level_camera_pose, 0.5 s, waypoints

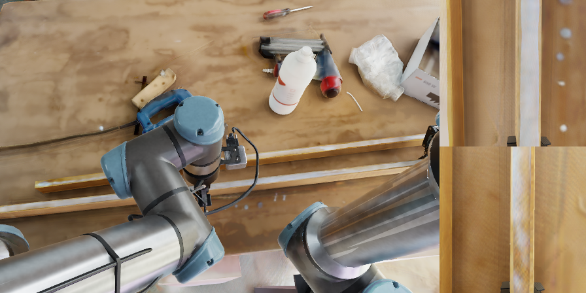R 569 713 288, 1 100 -6, 14 -6 -99, 19. L -4 714 209, 1 100 -7, 14 -7 -99, 19. Camera 755, 5 91 41, 100 -6 0
R642678322501600494514494401019 L499679302501600493514493401019

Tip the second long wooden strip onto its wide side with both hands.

R644679315509583445513444418000 L501679293509583445513444418000
